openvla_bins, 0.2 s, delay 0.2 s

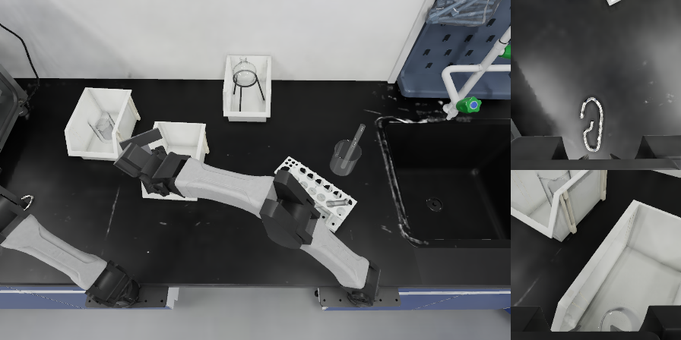R -259 26 849, -38 -19 91, 87 -41 27, 32. L -675 78 800, 14 23 96, 88 42 -23, 24. Camera 827, 0 -52 -86

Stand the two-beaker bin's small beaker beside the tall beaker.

129 128 128 127 129 129 110 128 128 128 128 128 128 83
